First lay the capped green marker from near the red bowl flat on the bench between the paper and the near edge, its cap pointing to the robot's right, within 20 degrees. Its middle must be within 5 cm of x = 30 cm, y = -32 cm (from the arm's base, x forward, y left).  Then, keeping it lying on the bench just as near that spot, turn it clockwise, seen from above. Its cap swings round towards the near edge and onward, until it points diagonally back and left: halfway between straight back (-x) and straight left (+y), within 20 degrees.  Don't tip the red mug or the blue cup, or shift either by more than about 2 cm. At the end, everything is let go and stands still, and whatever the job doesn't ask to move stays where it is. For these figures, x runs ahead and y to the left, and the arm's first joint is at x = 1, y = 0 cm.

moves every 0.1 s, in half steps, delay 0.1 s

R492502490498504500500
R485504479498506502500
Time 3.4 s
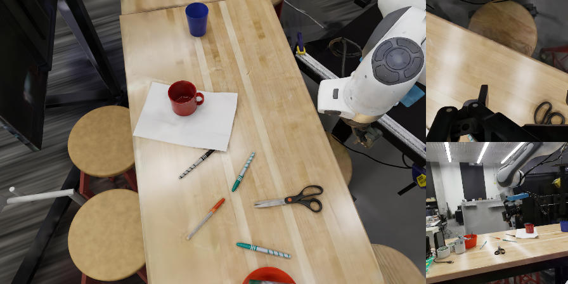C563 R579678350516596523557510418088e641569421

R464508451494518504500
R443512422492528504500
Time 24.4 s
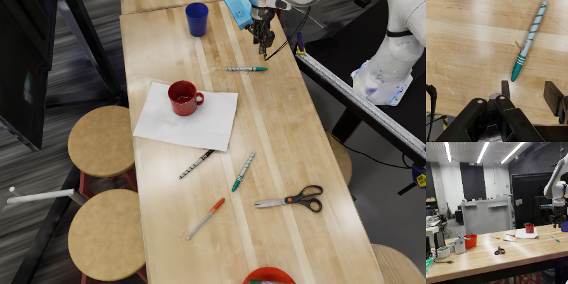C563 R536699434504599490470511595045e632570430

hold
hold
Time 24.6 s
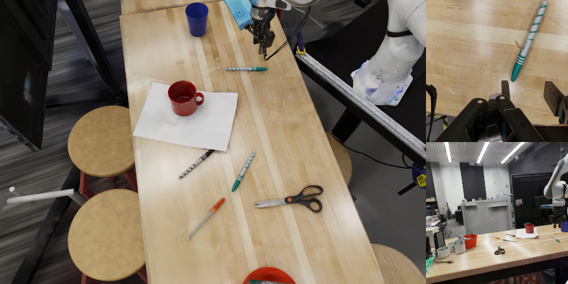C563 R536699434504599490470511595045e632570430

hold
hold
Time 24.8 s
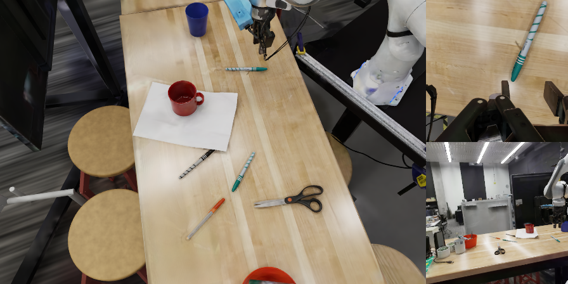C563 R536699434504599490470511595045e632570430

hold
hold
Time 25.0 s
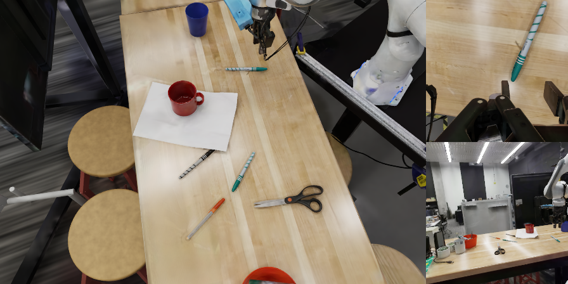C563 R536699434504599490470511595045e632570430

done
